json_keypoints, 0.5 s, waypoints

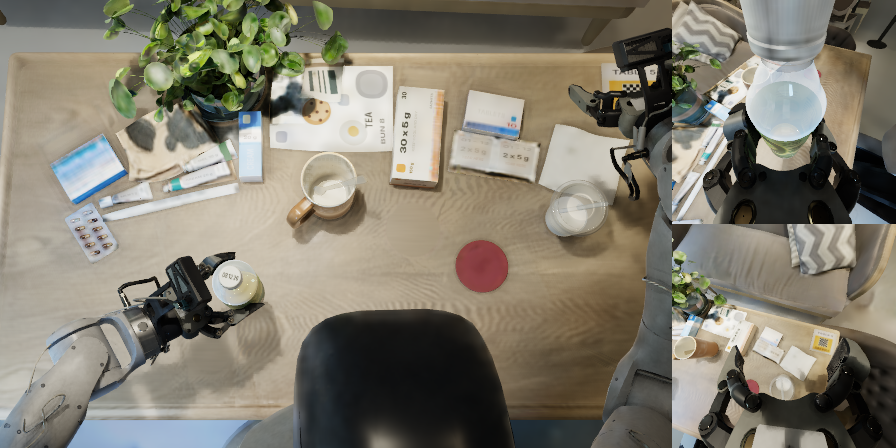R 559 -340 345, 78 25 -58, 29 -96 -2, 121. L 292 170 209, 48 -84 -27, -87 -50 0, 69. Camera 128 37 1469, 20 0 -98, 0 -100 0
{"right": {"points": [465.7, -369.2, 413.6, 539.0, -272.2, 346.1, 579.3, -406.9, 342.9]}, "left": {"points": [234.6, 270.7, 241.1, 253.3, 148.2, 209.1, 330.3, 192.2, 208.9]}}

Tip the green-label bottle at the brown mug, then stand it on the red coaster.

{"left": {"points": [267.7, 209.8, 256.1, 304.5, 97.5, 224.5, 346.0, 121.3, 224.5]}}
